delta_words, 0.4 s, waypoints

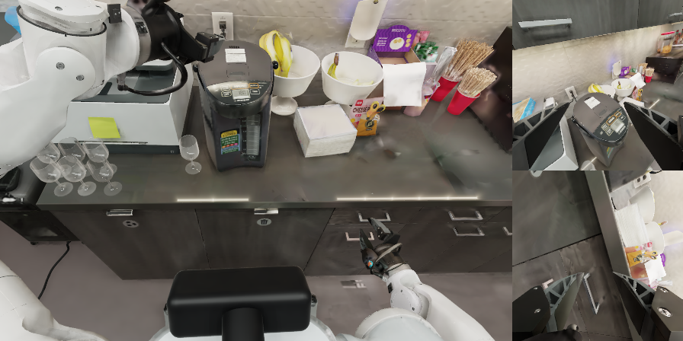R 376 803 415, -16 30 94, 27 -90 33, 46. L -97 253 515, 43 31 85, 85 17 -50, 88. Camera 756, 3 79 62, 100 -4 0

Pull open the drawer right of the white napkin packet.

R right 77 down 43 near 4 tipaway 2 ccw 3 tipright 18 close 2
